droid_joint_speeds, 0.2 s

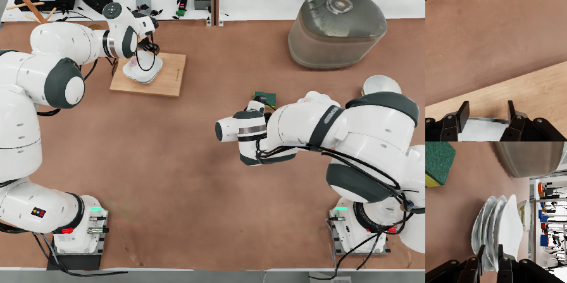R joints 80 34 -23 -121 -38 103 64, 375 -303 93, 35 -85 -39, 9 -38 92, 20. L joints -20 45 4 -92 -11 157 16, 747 312 62, 31 -14 -94, -42 -91 -1, 56. Camera -92 7 1032, 36 1 -93, 0 -100 -1

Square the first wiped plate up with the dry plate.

[-0.02, 0.02, -0.01, -0.01, -0.01, 0.03, 0.00, 0.77, -0.01, -0.02, 0.01, 0.01, -0.01, -0.03, 0.01, 0.37]
